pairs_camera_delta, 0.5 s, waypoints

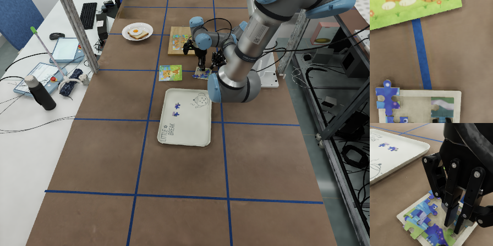R 171 -354 1446, -64 71 29, -53 -69 50, 0. L 117 -347 1443, 18 60 78, 20 -80 57, 14. Camera 984, -1 -59 -81

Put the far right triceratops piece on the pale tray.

R: position x=+0 y=+0 z=+0 rotation rx=+0.0 ry=-0.5 rz=-0.7 grip=+1 | L: position x=-1 y=-8 z=-10 rotation rx=-0.2 ry=+0.1 rz=+0.5 grip=-14
